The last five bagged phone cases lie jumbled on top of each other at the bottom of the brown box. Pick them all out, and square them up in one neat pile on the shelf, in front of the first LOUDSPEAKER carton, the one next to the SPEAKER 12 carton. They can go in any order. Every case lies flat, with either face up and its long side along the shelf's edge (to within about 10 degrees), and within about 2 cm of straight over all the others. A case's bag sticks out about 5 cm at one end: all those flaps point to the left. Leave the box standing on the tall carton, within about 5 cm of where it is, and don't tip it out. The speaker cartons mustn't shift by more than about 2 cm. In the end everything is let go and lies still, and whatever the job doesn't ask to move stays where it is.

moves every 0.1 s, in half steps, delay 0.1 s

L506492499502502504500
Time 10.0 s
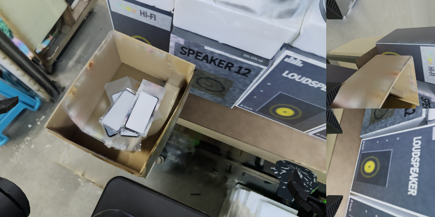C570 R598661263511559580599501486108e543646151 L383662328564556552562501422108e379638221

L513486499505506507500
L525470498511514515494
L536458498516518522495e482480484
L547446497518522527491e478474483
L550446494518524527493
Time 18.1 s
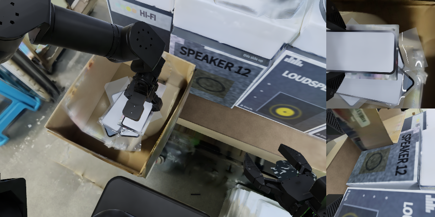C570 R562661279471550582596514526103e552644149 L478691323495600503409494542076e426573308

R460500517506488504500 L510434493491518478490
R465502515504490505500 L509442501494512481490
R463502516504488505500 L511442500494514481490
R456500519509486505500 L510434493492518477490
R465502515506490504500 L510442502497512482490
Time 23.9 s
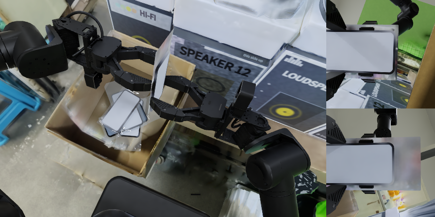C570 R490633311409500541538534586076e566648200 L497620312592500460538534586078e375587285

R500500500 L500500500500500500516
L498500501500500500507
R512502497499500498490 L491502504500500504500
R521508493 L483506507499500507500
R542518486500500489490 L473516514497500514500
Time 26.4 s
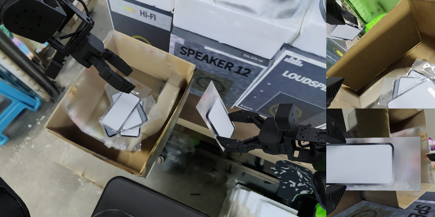C570 R542670292431566530551514585076e597625187 L476647319566569470478556580094e381576291

R549532483495498478490e509486496 L482520510500490522500
R552536480494496476490 L481524510502488525500
R549532481493496479490 L484520509500490522500
R549532483493496479490 L484520509500490522500
R556536483492496477490 L481526510500486526500
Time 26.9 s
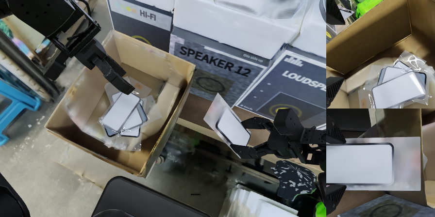C570 R555679288445580525550508586076e600620187 L471653321554581476460549577094e386573294

R549532483493496479490 L482522510500490522500
R548534486493496479490 L482526510502488521500
R555540487492494477490 L482534508504486524500
R549536488492496482490 L483532507502488521500
R548538495493496483490 L486536508502488521500
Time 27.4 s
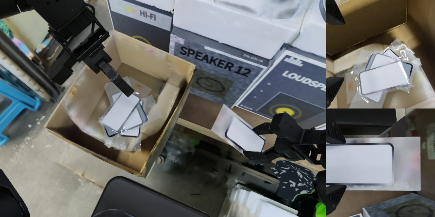C570 R568688285461590517548504587076e602618188 L467660323538591483443538572094e392572298

R552544500494496481490 L486544508503486523500
R546544502494496481490 L486544504502488521500
R543544503493496483490 L484546503504486520500
R546548506493496483490 L485550504505484522500
R544546507493496483490 L485548500505488522500
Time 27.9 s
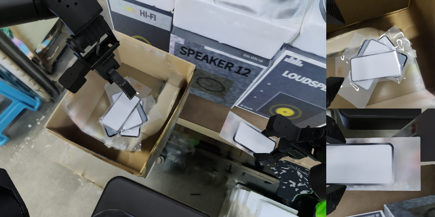C570 R581700285476597511546501589076e601618193 L464671324522597491427523565094e398571301

R544546507493494483490 L487548501505488522500
R547546508492494482490 L487550501505486522500
R546544506493496483490 L485548500504488520500
R522524506496498491490 L489528500502492510500
R520520502497498493490 L494526501503494507500
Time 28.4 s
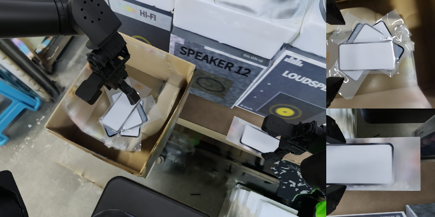C570 R592710287490599505543500591076e599620200 L462681325507600496419508558094e404573304

R524522505496498491490 L494530502503494507500
R525526502496498491490e487514516 L494532496501496508500
R515520504498498494490 L494526501502496506500
R512516502497500497490 L496522502502496506500
R509510501497500497490 L496516500
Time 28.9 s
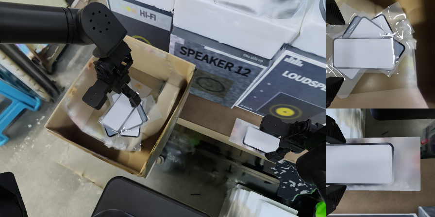C570 R597715287496600502541500591076e597622203 L461688325502600499416502554094e407575305

R508508503498498496490 L497514499
R507508501 L496512502
R507506501 L499512503
R506506504499500498490 L499512503
R506506504498500496490 L499512503501498502500
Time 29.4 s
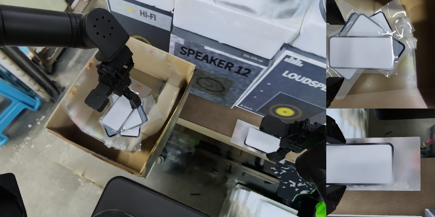C570 R599717287498600500541500591076e596623204 L460691325501600499416501554094e408577305

R503506503 L499510503
R503502501 L498506501
L498504501
hold
hold
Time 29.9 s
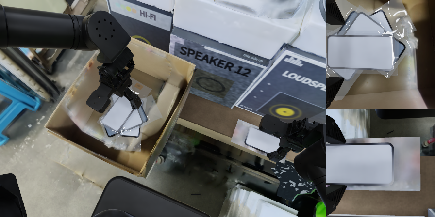C570 R600718288500600500541500591076e595623206 L460692325500600499415501553094e409578306

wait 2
R503508507 L499510503
R506514515 L499518503
R513524529 L497536499
R517530540 L497548499
R514530533 L497546497
R511528521 L497538499500500500500
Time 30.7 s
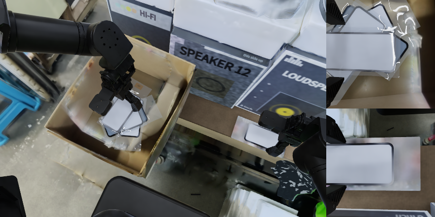C570 R602724295499600500540500592076e591625212 L460701325501600500415501553094e410581306

R507522510 L498524501
R503514503 L497514499
R501506502 L501506502502500499468
L500502500500500500468
R501500502502500499514 L501502497499500498473
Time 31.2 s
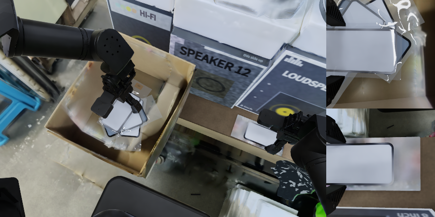C570 R603727296499600500541501591076e589625216 L460704326501600500415501553078e411584306

R501500502502500499514 L499502498499500498485
R502500499500500500512 L499500498500500500486
R504498498499500498505 L499500498500500500486
R498486496 L499486498
R493474494501500502500 L501470497
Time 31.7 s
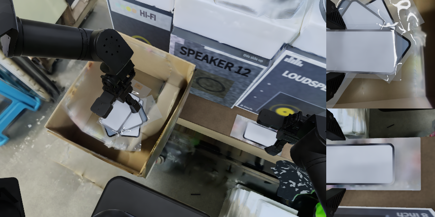C570 R603726296500600500540500591089e590625214 L460704325501600500415501553077e409583306

R476452489504502509500 L507440501502506490490
R461432484506504515500 L513418501504510483490
R442422481509504520500 L520406500506514473490
R430420478511504526500 L524404501507518466490
R424420476512504528500 L523406497509520466490
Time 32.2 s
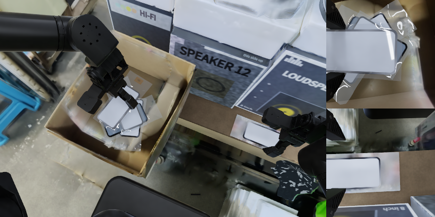C570 R591709292485599506543501590089e596622204 L462685324518598502422513562077e396577300

R424420476511506526500 L523406499512520467490
R423420478511506526500e511498445 L524406496514518466490
R423420478509506527500e507500449 L523404499516518465490
R422426485509506531500 L526414495511520465490
R423430498511506530500 L528420495510520467490
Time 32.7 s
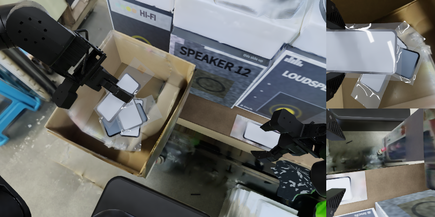C570 R571689287461591516548505588089e600621191 L467664323547588505441527576077e379577289

R433444507510506528500 L525444493506518473490
R440454513509504527500 L527462493501518476490
R445462515508504523500 L524474494498516481490
R444462517508504523500 L524478494498516481490
R442460516507506525500 L525480493498518479490
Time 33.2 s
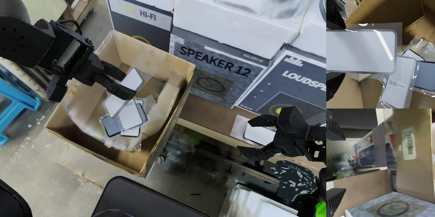C570 R555677290442578525550510586089e598624188 L474654321565576497461537584077e373579283

R444462515506504524500 L523484492496516480490
R444460517508504523500 L522484495498514479490
R442458518507504525500 L524482494500514478490
R445462515507504525500 L521484493498512479490
R444462517507504525500e465538504 L521486493498512479490
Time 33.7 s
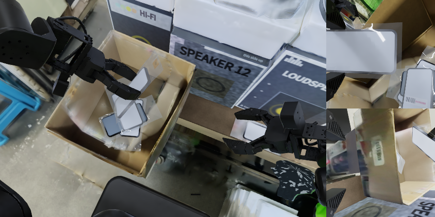C570 R541667294428562531550516585089e592630188 L481649318577562484482544588077e372581282

R440458517507504525500e461540506 L521486493499514477490
R441458514507502525500 L521486493500512478490
R445460515507502525500 L519486494500510478490
R442458518505502526500 L521480493501512476490
R446462516504502524500 L519482494500510478490
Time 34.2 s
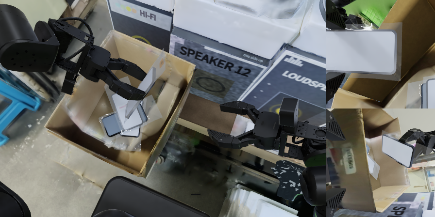C570 R527656298417543536548523585089e583639190 L487644316586544474503546589077e372583282

R436454519505504528500 L522468495500512474490
R423444522508504534500 L527450491501514467490
R410436523509502535500 L525440493500512465490
R409434526508500534500 L525434492500512463490
R414436524507500532500 L524434494502510464490
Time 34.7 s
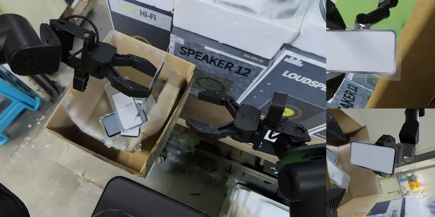C570 R508642304410516540543530585089e571647194 L493631313591517463527541587077e373584284

R418440522504500531500 L522440495501508467490
R441458514503500523500 L515456496501506476490
R460474508502500514500 L510472498500502485490
R483490505 L504486500501500493490
R492496501e507498501 L501494502
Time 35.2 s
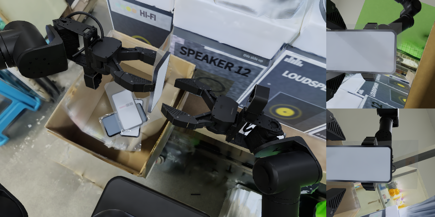C570 R495632308408500540538534586089e560651197 L497621312592500460538535586077e375585286

Re512496502 L500496500
hold
hold
hold
R493502503
R485504504
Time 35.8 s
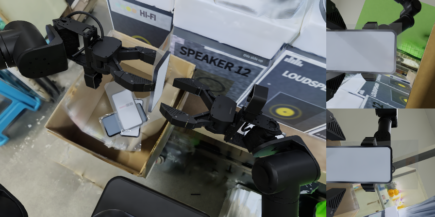C570 R495633308408500540538534586089e561650198 L497621312592500460538534586077e375585286

R475504508
R470504511499502503500e501498506
R475500508e510496504
R485504504
R493502503499500498472
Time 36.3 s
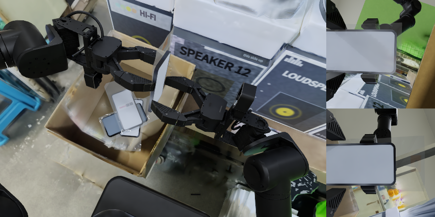C570 R490633310409499541538535585089e561650199 L497620312592500460538534586077e375585285

R496500502500500500472
R498496501500500500478e518494501
R498498501500500500484e522492501
R498500501502500499484
R500500500502500499485
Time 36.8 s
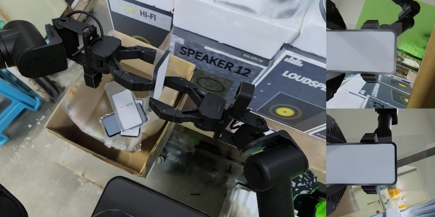C570 R489634310409500541538535585078e563649199 L497620312592500460538534586077e375585285

R498498501 L500502500498500501518
L500502500498500501517
Re520492500 L500502500500500500515
R502500499e522492500 L499500503500500500507
R509506496 L491504504499500503500
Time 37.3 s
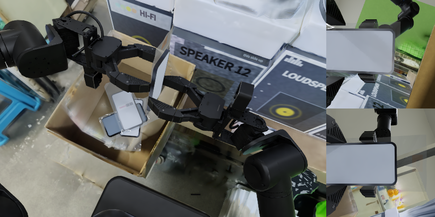C570 R489633310409499541538535586078e565649199 L497620312591500459538534586094e375585285

R513504495 L482506510498500505500
R528512490498500494490 L474514515493498514500
R539518485498500490490 L469522520488498523500
R553528482498500486490 L471524519486496528500
R559536479497500482490 L475526517485494530500
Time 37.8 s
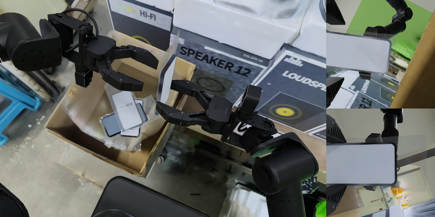C570 R496637308409506541540533585078e570647197 L491626314591511459531548582094e375584285

R540526487497502488490 L485512511491496519500
R540524487497500488490 L488512512491496519500
R549536481497498482490 L481522512488494527500
R543528488497500484490 L486514513491496519500
R540524487498500486490 L488512512491494519500
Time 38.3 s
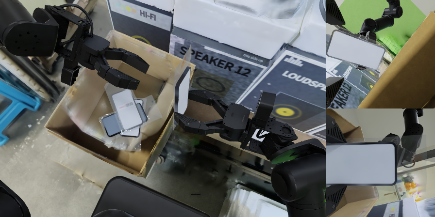C570 R508646304411520540545530584078e578642192 L487631316588526461517561577094e376581286

R549532483497500482490 L483520512486492528500
R543526488498500486490 L487512510491494519500
R540526487497498484490 L488512512492492521500
R549534483495498478490 L483522512487488530500
R538524488497500484490 L491512508493494518500
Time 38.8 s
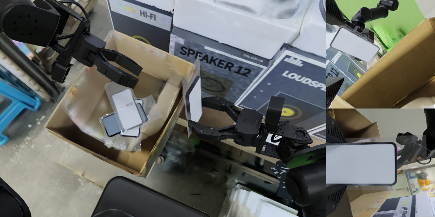C570 R519654300415535539549526584078e585638190 L483636317583541463496572570094e379577289

R538522486497498484490 L487514510493492518500
R549532481495496478490 L481522510487486530500
R537522489497498484490e517484493 L489510509493492518500
R534522488497498484490e515486494 L489512511493490518500
R545530483496498480490 L483524512488484527500
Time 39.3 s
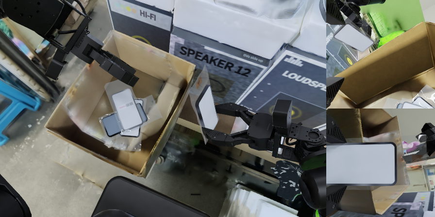C570 R528660297420548536551521584078e591632188 L480641319577553465477575562094e383573292

R536522487496498486490 L489514509494490518500
R536522487496498485490 L485514511494490518500
R549534481495496478490 L481520510489484526500
R560538479495496474490 L479524513487480531500
R559540479493496473490 L478526514490478533500
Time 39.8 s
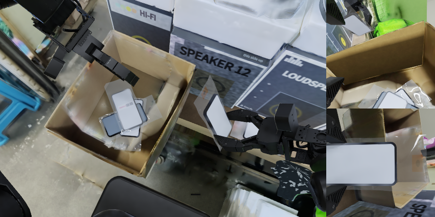C570 R541669293430564532552515584078e595627187 L476646320568567469452572551094e388570295

R536524487496496485490 L485518511495486519500
R534522488496496485490 L485516511494486518500
R551534482495496478490 L481522510491480525500
R536522487496498485490 L485516511497486519500
R535524485496496485490 L484516509497486519500
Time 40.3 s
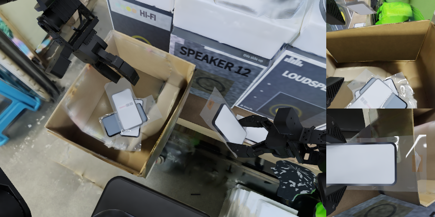C570 R551676290441576528552510585078e599622186 L472651322558578474432563539094e393566297

R549532481493494479490 L482520508493478525500
R562540478492494475490 L477528512495474528500
R563540480492496475490 L475530513495474530500
R536524487496498485490 L485518504497486519500
R535526490496496486490 L486524504498486516500
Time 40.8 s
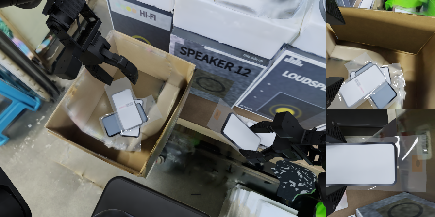C570 R563684286455587521550505586078e602618187 L468656324544587480415548521094e395563297

R550538490494494481490 L485536506499476522500
R539528490494496485490 L487526501498484516500
R536528498495496487490 L489530500498484516500
R550540500492496482490 L489542505500476522500
R535532500495498487490 L490534498500486515500
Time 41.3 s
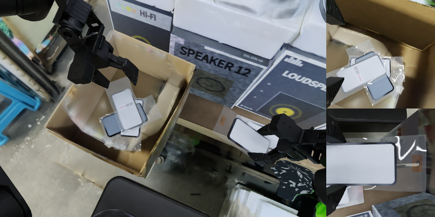C570 R575693285469594515548502588078e602617190 L465665326532594487405532503094e397561298

R532532504495496489490 L490534498500484515500
R548542506495494483490 L489544505500476522500
R536534502495496487490 L491536495498484516500
R534534503493496488490 L490536498500484515500
R548542506493496483490 L488544503504476520500
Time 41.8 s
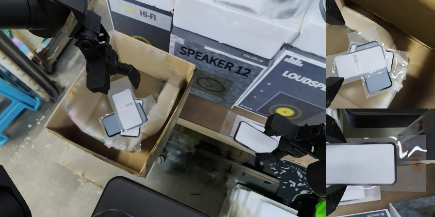C570 R584701286480598509545501589078e601619195 L463673327520598492403519488094e400561299

R536534502495496487490e490512517 L491536495502482514500
R536534502495496487490e490512517 L491536495502482514500
R539538505495496487490 L488542503503478518500
R535534500493496490490 L491536495502484514500
R527524502494498492490 L494534496502488510500
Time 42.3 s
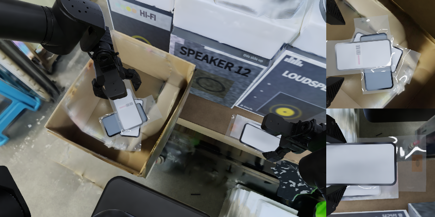C570 R594710287493600504542500591078e598621200 L460683328506600497405505470094e405562301

R522520501497498493490 L497532499503490507500
R518516501498498494490 L498530496502492506500
R517514499498498494490 L499524498502494504500
R513510501 L499520498500496504500
R509508501 L500516500
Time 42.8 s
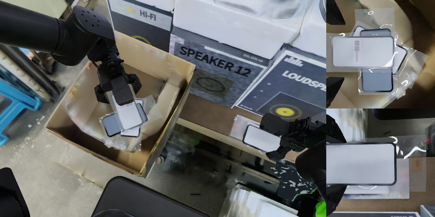C570 R598714288498600501541500591078e597622203 L459690327501600499407501464094e408564303

R509506501499498498490 L501512502
R508506499 L501512502502498499500
R506506499 L502510504
R508504499499500498490 L500510500
R506504499 L501512502501498502500
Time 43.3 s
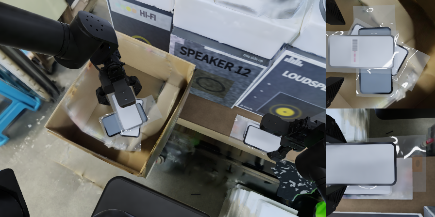C570 R599715288500600500541500591078e596622204 L459693327501600500407500463094e410566304

R504504498 L502508504
R504502498
hold
hold
R504500498
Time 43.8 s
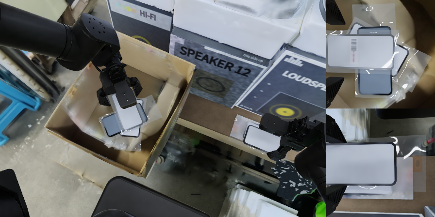C570 R599715288500600500540500592078e596622205 L459694328500600500407500462094e410566304

R506500498
hold
hold
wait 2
R503506507 L500508500
R508512514 L499518498
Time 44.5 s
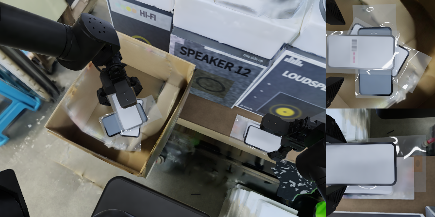C570 R601716288500600500540500591078e596622206 L459694328500600500407500462094e411568304

R510524528 L497536499498500496500
R515534539499500498490 L497548499
R512534532 L497546497
R508530523 L498536496
R504520509 L500522500
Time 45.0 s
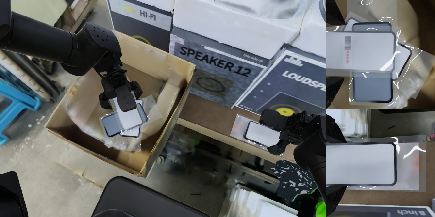C570 R604723295501600500540500591078e592624213 L459704327501600499408501462094e412573306

R499514503 L500514500
R497508503 L501506502500500500468
R496504502 L501504502500500500468
R496500502500500500514 L501502502500500500473
R496500502500500500513 L502502499499500498485
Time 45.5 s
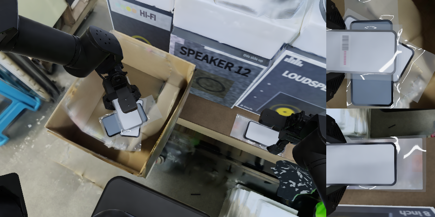C570 R604725295501600500541500591079e590625215 L459706328501600499408501462078e413575306

R496498502500500500511 L499502498499500498485
R496498502500498500505 L499500498500500500485
R494488501 L499486498
R494480496501500502500 L499472498500502500490
R483460492508504503500 L504444500501508491490
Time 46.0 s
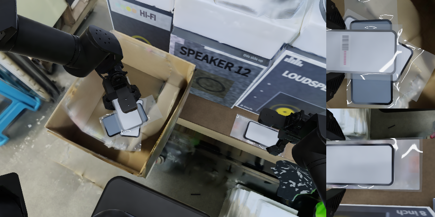C570 R603723296500600500540500592090e592624212 L459703327501600499408501462078e410573305

R472446486512506508500 L508426499503512486490
R450438480518506512500 L511420500507518480490
R442434477522508515500 L515420496508524473490
R433434474523508518500 L515422496508526473490
R433434474526508519500 L515422496510526472490
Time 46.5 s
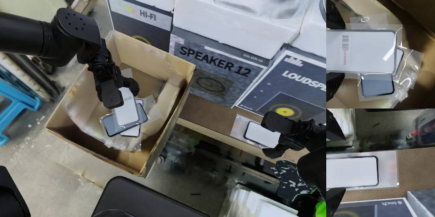C570 R591707292490598517547489588090e598622196 L462685327520598502404520480078e396566298

R432434473526508519500 L518422497512524471490
R431436471523508518500e505492415 L517422495512524473490
R433438474521508519500e499496426 L520420496514524472490
R430440478520508522500 L518420497516524471490
R435444486515508526500 L519428494514526472490
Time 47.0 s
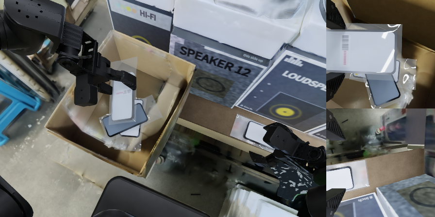C570 R572690287474588540557480580090e600620179 L466666326544590506410544506078e381566289

R438448496510506528500 L522436495512526473490
R440452508505506528500 L523454497509526476490
R439454515504504529500 L524468496506526478490
R462470512502502521500 L515484496503516488490
R462470512502502521500 L514488496503516488490
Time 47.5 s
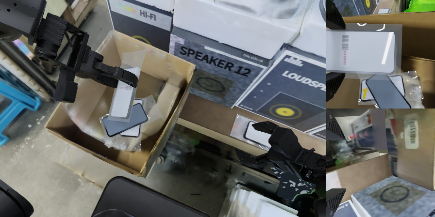C570 R558678289456578545563491577090e598623174 L471655324561579500424559527078e377569285

R449464513501502528500 L522486491504526479490
R461472510502502519500 L515490496503518486490
R464472513502502519500 L515492496503516486490
R448462516501502528500 L522486491507522480490
R462470512500502522500 L515492494504516485490
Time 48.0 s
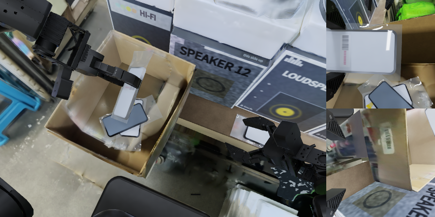C570 R546670292441566546565504576090e594628176 L476652322573568490442569543077e378569287

R462470514500502520500 L517490493504516483490
R450462515500502526500 L520488491506520478490
R462468512502500521500 L517490495504514485490
R464470513500500522500 L517490495506514484490
R450462515498500527500e463536520 L521486493509518476490
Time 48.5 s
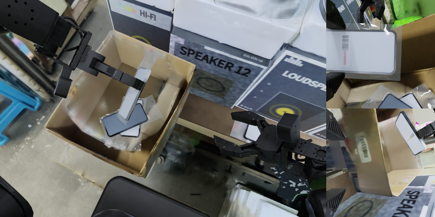C570 R536663295430554547564516575090e588634179 L481649320581556482460574554077e379571288

R460470513500500520500e468530518 L516490491506512482490
R461466515500502522500 L517490488506512482490
R452460514500500526500 L523484488509518475490
R462470512500500520500 L515492489506512482490
R462470514500500520500 L516490491507510482490
